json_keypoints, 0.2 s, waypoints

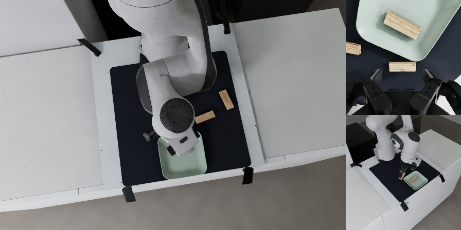R 270 6 41, -17 -12 -98, 59 -80 0, 83. Camera 480 46 944, -26 -2 -97, -2 100 -1
{"arm": {"points": [289.7, 19.9, 158.8, 239.2, 47.0, 41.5, 300.3, -35.8, 41.2]}}

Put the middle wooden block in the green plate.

{"arm": {"points": [289.5, 19.9, 157.8, 239.1, 46.8, 40.5, 300.4, -35.8, 40.2]}}
